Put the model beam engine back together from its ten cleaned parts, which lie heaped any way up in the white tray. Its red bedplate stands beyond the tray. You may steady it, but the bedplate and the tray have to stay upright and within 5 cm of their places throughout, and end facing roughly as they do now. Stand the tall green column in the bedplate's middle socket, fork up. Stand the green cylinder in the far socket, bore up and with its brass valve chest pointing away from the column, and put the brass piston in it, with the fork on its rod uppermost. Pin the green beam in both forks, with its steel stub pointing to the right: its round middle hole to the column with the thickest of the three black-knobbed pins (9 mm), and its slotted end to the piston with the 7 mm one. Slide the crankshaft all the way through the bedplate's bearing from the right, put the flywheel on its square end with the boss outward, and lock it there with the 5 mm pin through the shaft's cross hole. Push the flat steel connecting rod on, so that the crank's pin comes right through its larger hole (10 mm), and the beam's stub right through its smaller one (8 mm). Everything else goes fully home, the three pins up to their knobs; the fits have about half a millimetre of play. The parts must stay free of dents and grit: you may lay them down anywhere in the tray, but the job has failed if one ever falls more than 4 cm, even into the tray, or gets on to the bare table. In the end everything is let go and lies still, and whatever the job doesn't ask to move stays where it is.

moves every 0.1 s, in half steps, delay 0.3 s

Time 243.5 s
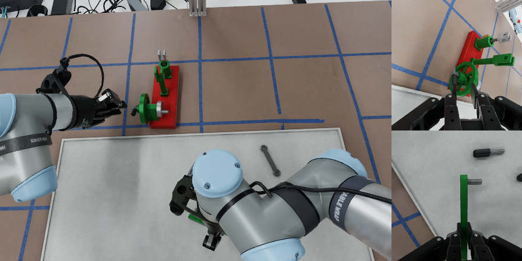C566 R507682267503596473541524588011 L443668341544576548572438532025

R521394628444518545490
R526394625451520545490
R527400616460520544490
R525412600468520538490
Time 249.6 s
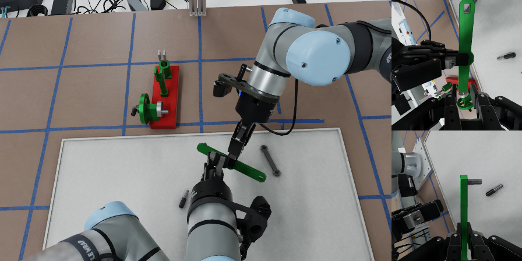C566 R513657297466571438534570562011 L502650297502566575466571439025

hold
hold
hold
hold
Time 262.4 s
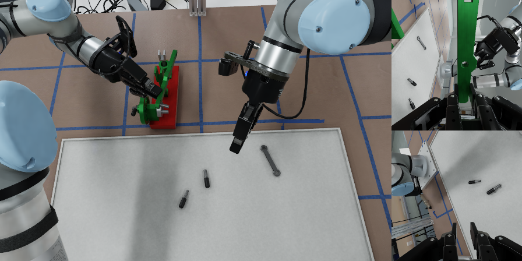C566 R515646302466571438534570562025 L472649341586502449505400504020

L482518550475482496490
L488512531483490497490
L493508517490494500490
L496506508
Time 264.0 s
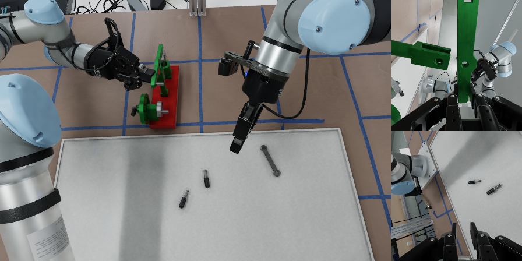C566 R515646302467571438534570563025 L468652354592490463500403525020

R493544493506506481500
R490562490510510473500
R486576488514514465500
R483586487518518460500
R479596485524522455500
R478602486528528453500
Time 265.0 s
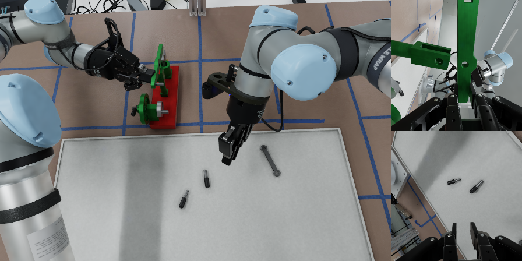C566 R512663300482586451559549564025 L468652354592490463500403525020

R468584483549552465500
R468574483551556471500
R470562482550558477500
R470550479550558484500
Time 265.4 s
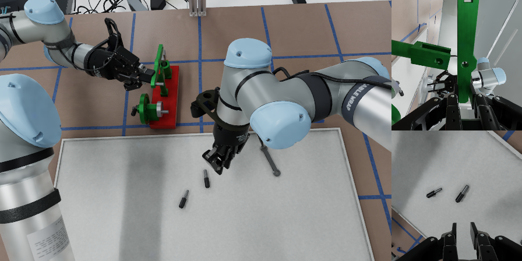C566 R508675298492595470577525558025 L468652354592490463500403525020

R472538478547556490500
R475528479545554497500
R476520478542550500500
R482512478537546503500
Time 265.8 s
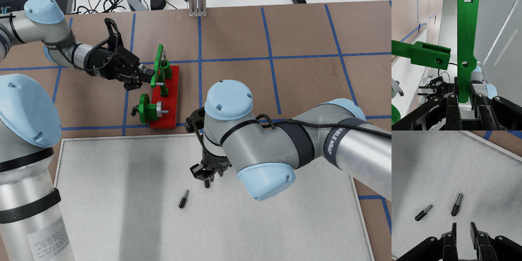C566 R504683296497600495592505539025 L468652354592490463500403525020

R485508479531540505500
R490504483525532507500
R492502486519522506500
R496500491512514503500
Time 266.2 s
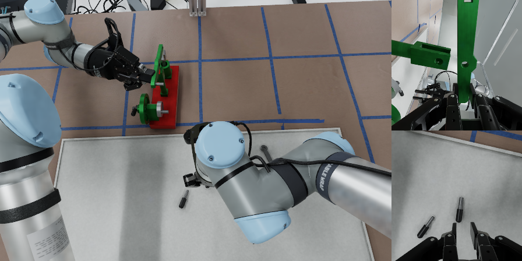C566 R501685293497599511598501520025 L468652354592490463500403525020

R498500494507508503500
hold
hold
hold
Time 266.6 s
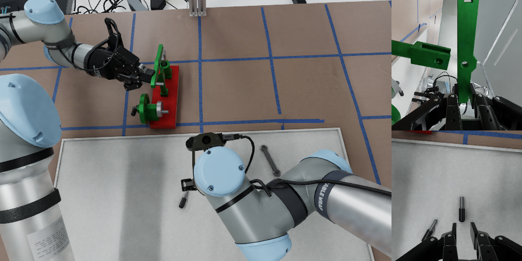C566 R500686292496598518599502513025 L468652354592490463500403525020

hold
hold
hold
hold
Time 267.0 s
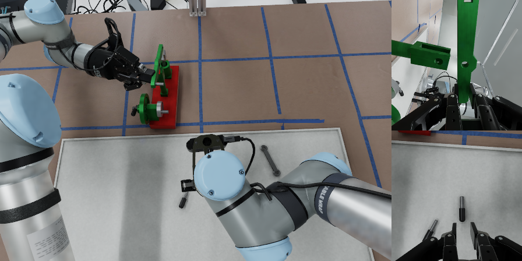C566 R500686292496598518599502513025 L468652354592490463500403525020

R500508503
R500516503
R498524504
R499528506
R499528506
R499526506
R501524504
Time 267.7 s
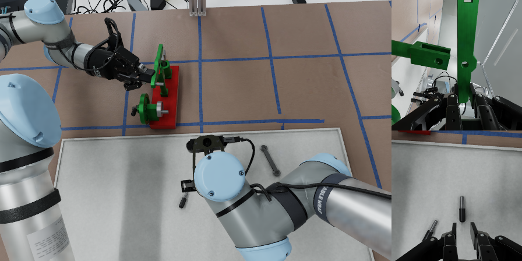C566 R500688292496598518599502513025 L468652354592490463500403525020

R500522503
R500522503
R500520503
R500518503
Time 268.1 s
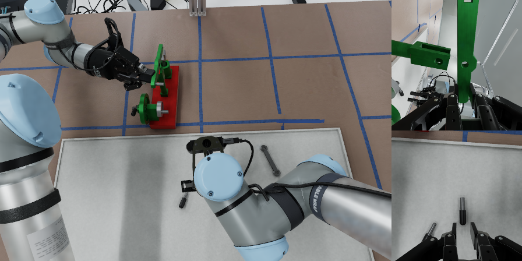C566 R500690293496598518599502513025 L468652354592490463500403525020

R500518503
R500516503
R500514503
R500514503
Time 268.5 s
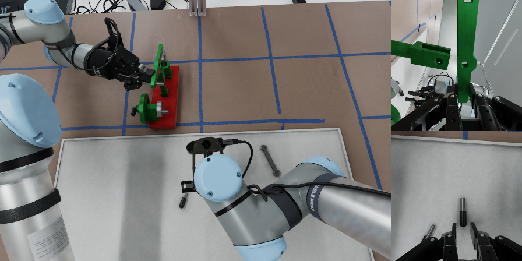C566 R500692293496598518599502513025 L468652354592490463500403525020

R500512503
R501512502
R501510502
R501510502
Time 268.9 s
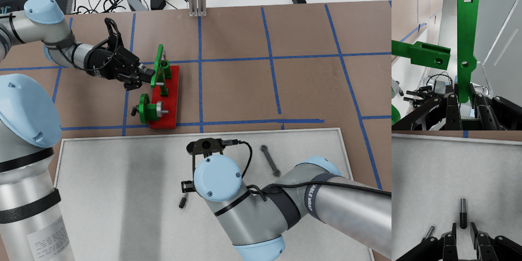C566 R500694293496598518599502513025 L468652354592490463500403525020

R501510502
R500510503
R500512503
R500512503
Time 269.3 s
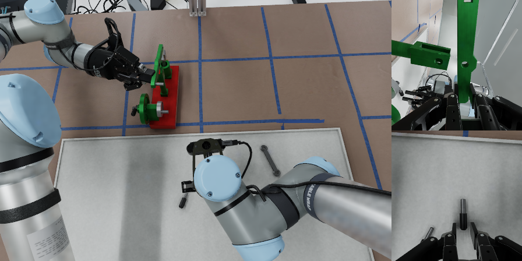C566 R500695294496598518599502513025 L468652354592490463500403525020

R500512503
R501510502
R501508502
R501506502
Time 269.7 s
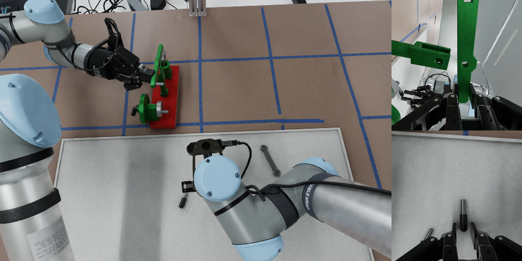C566 R500696294496598518599502513025 L468652354592490463500403525020

hold
hold
hold
hold
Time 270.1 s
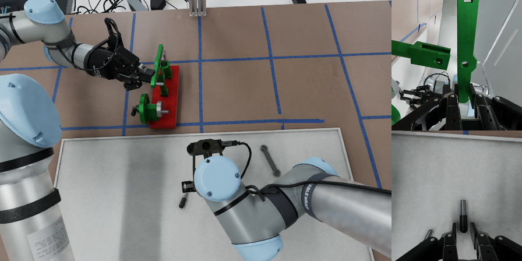C566 R500696294496598518599502513025 L468652354592490463500403525020

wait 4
R500498500500500500475
R500498500500500500475
R500498500500500500475
hold
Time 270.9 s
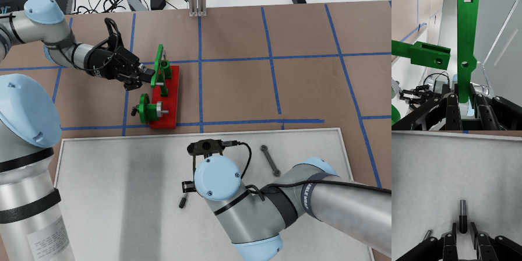C566 R500697294496598518599502513025 L468652354592490463500403525020

R500498500500500500486
R498498501500500500488
R500498500500500500488
R500500500500500500488
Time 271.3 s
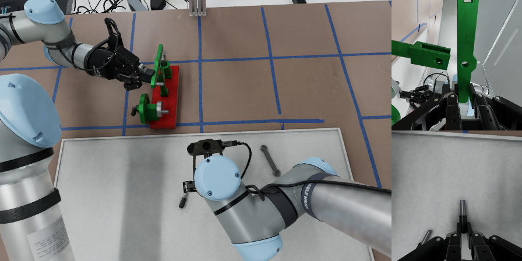C566 R500697294496598518599502513012 L468652354592490463500403525020

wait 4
R500490500
R500480500
R497452507500498500490
R495428514500494500490
R489404540500484500490
R484388566501476502490
R486408559501478502490
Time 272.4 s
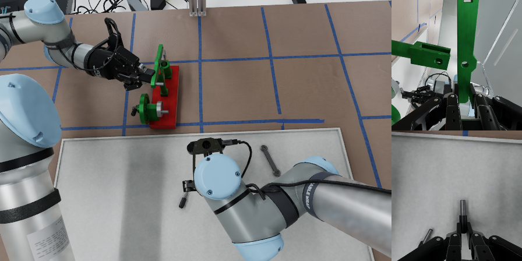C566 R500693294496598518599502513012 L468652354592490463500403525020

R491434546501484502490
R494462526500490500490
R498480514
R497490507
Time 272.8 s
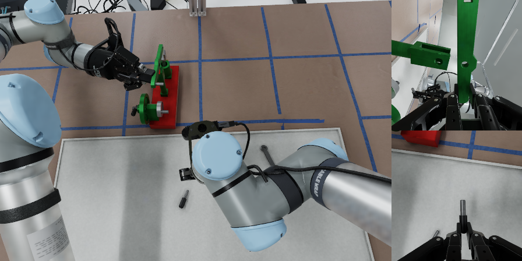C566 R498681301494598518598502522012 L468652354592490463500403525020

R500494503
hold
hold
hold
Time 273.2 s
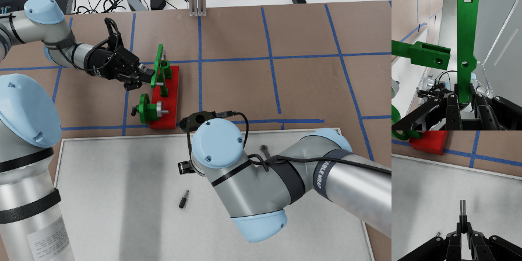C566 R498679302494598517597502524012 L468652354592490463500403525020

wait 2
R500502503
R495500511500494500490
R490496524500488500490
R483492542499478498490
R477488556499470498490
R471486573498460497490
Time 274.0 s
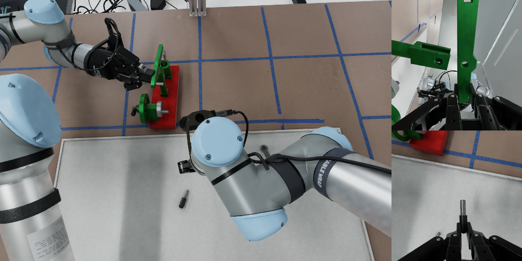C566 R497678304493598517597502526012 L468652354592490463500403525020

R466482589496452498490
R463478603496446498490
R461476614496440498490
R463474623497434500490
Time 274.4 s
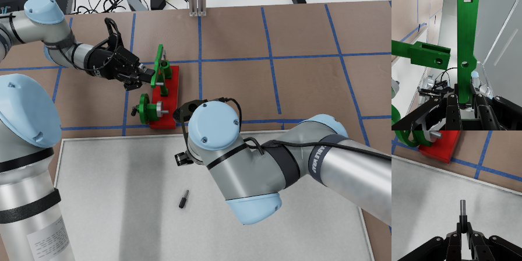C566 R495677310492598516593502538012 L468652354592490463500403525020

R463472630498430501490
R467472635498426501490
R469472638500424503490
R473472638501424504490
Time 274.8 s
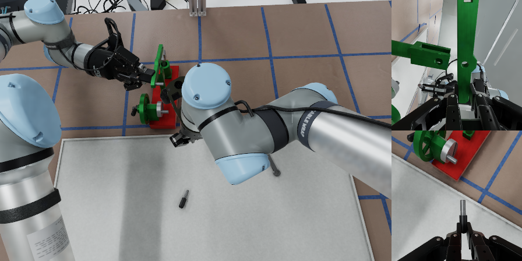C566 R490674324489599512580502560012 L468652354592490463500403525020

R477472635502424506490
R482474632502426506490
R485476627505428506490
R489478619505432506490
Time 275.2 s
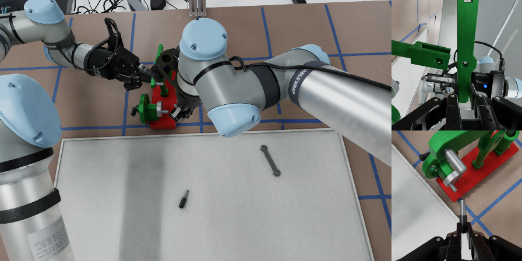C566 R486670341484598508557503582012 L468652354592490463500403525020

R495480610506438508490
R497482598506442508490
R500484586505450506490
R501488573505456506490
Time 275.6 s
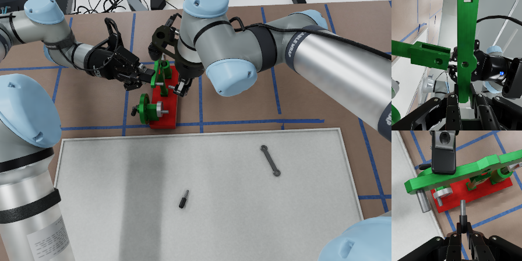C566 R485666357479598504528502596012 L468652354592490463500403525020

R502490558504466505490
R500494542502474503490
R502498526502484503490
R501500514501490502490
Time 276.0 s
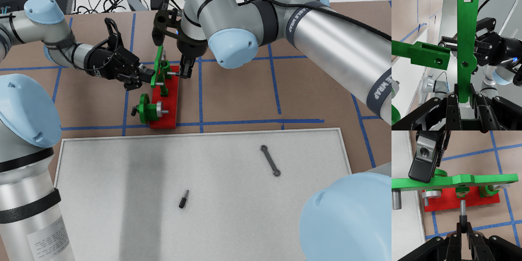C566 R485664366476597502511501599012 L468652354592490463500403525020

R500502507
R501504504
R500504503
hold
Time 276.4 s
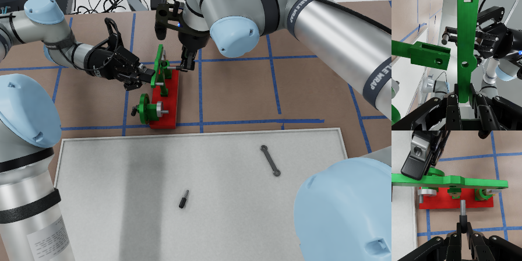C566 R485664369475597501504500600012 L468652354592490463500403525020

hold
hold
hold
hold
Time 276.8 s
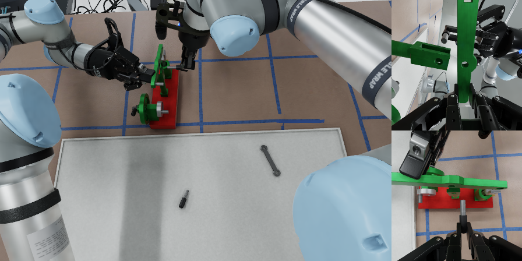C566 R485664369475597501503500600012 L468652354592490463500403525020

hold
L500502500
L498504501
L498506501501500502490
L498508501
L498510501501498504490
L498510501
L498508501
L498506501
L498506501
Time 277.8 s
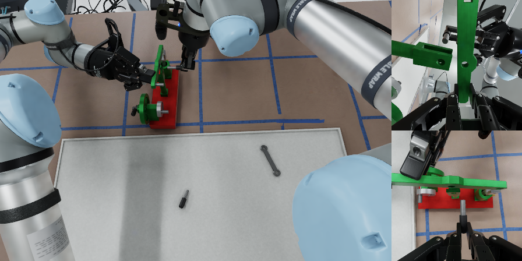C566 R485664369475597501503500600012 L468653354593491463501403525020

L498506501
L498506501
L498506501
L500504500
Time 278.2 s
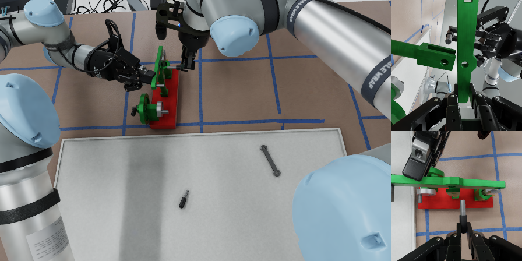C566 R485664369475597501504500600012 L468654354593492464501403525020

L500504500
L500504500
L498504501
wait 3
L501502502
hold
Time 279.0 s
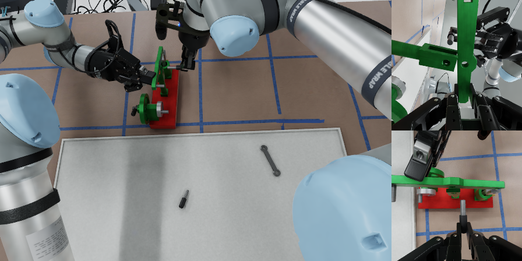C566 R485664369475597501503500600012 L468655354593492464502403525020

L500502500
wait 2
L500502500
L500504500
L500506500
L500508500502500499490
L500508500
L502508499
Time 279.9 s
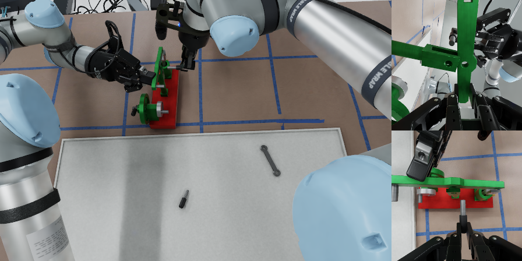C566 R485664369475597501503500600012 L467655354593492464502403525020

L502508499
L500508497503500500490
L500510497
L500510497
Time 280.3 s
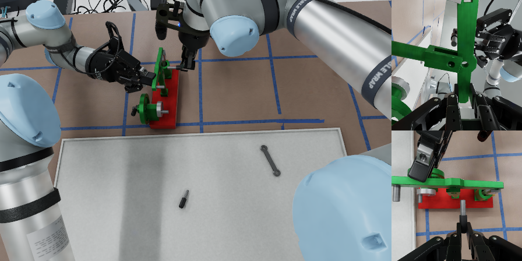C566 R485664369475597501503500600012 L467656354593492464501403524020

L500508500
L500506500
L500506500502500499490
L500508500
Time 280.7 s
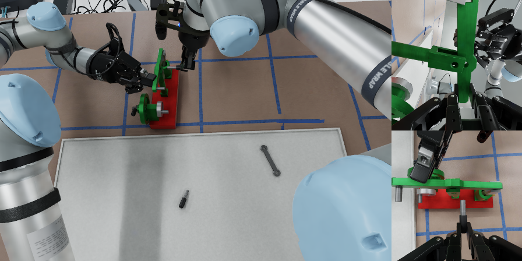C566 R485664369475597501503500600012 L467658354593493464501403523020

L500508500
L500508500503500500490
L500508500
L500508500
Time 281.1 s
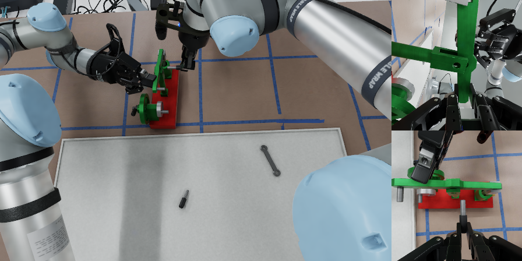C566 R485664369475597501503500600012 L467658354593492464501403523020

L500508497
L500508497502500499490
L500508497
L500508497
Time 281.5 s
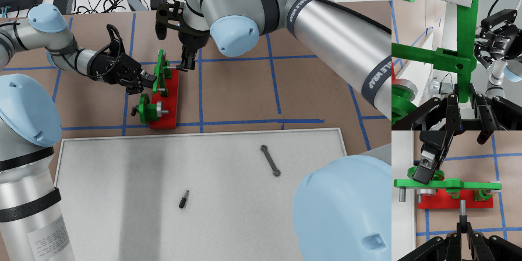C566 R485664369475597501503500600012 L467659354593493464501402522020

L500508500503500500490
L500508500
L500506500
L500504500
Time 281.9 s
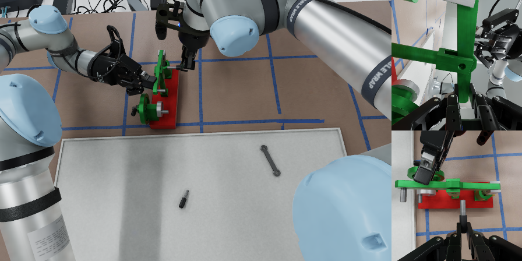C566 R485664369475597501503500600012 L467660354593493464501402521020

hold
hold
hold
hold
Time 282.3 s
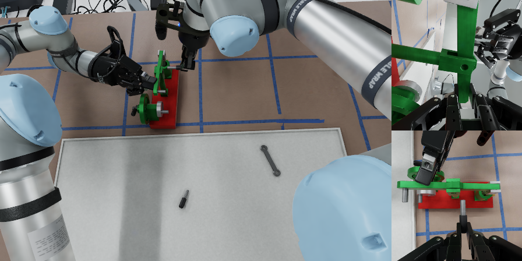C566 R485664369475597501503500600012 L467661354593494464501402521020

L500500497
L500498497502500499490
hold
hold
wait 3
